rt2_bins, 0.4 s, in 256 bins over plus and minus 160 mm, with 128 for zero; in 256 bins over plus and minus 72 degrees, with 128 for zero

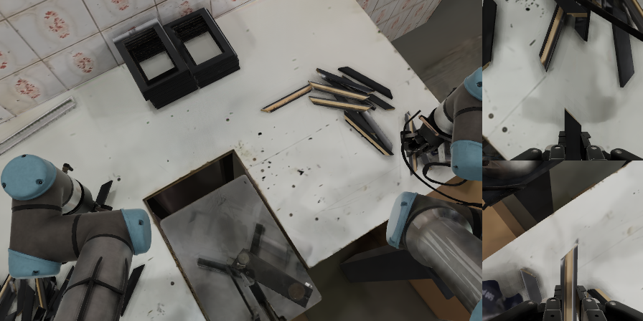R 242 -437 50, -3 6 -100, 57 82 3, 19. L 506 299 50, 0 0 -100, 71 70 0, 19. Camera 185 91 971, 26 -16 -95, -51 -86 0

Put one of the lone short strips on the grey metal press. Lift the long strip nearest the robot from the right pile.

0 157 155 196 145 166 113 255 77 86 126 128 128 74 255
